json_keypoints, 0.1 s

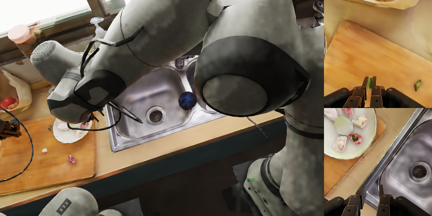R 392 229 138, -2 4 -100, 58 -81 -4, 26. L 469 610 78, 16 5 -99, 32 -95 1, 9. Camera -4 -2 807, 46 -2 -89, -28 -95 -12
{"right": {"points": [395.0, 224.3, 258.0, 379.0, 247.1, 139.0, 405.7, 210.0, 137.1]}, "left": {"points": [450.3, 604.1, 196.1, 473.7, 595.8, 77.8, 464.2, 623.6, 77.6]}}

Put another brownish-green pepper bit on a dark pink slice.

{"right": {"points": [379.9, 156.9, 256.8, 364.7, 179.9, 137.8, 391.6, 142.5, 136.0]}, "left": {"points": [453.2, 536.0, 196.9, 478.1, 534.2, 79.1, 471.6, 553.1, 79.1]}}
